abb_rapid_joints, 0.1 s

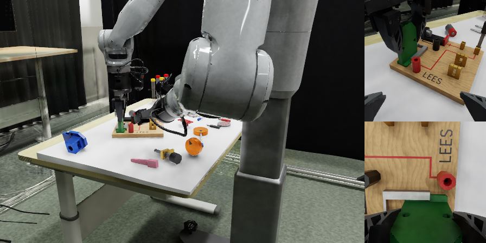R joints 1 -95 -72 -56 -29 -40 -1, 481 -76 63, 0 0 -100, -47 88 0, 56. L joints 93 -58 -30 -105 -26 12 32, 333 -31 89, 76 -42 -49, -49 -87 -1, 79. Camera -139 736 389, 41 -85 -32, -90 -43 0
T_ROB_R: MoveAbsJ [0.9,-94.7,-71.8,-56.0,-28.8,-39.7,-1.3], vmax, fine, tool0;
T_ROB_R: g_MoveTo 56.0;
T_ROB_L: MoveAbsJ [92.9,-58.3,-29.6,-105.4,-26.2,11.7,31.5], vmax, fine, tool0;
T_ROB_L: g_MoveTo 78.8;

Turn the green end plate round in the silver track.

T_ROB_R: MoveAbsJ [1.1,-95.1,-71.4,-56.4,-28.3,-39.5,-0.9], vmax, fine, tool0;
T_ROB_R: g_MoveTo 14.7;
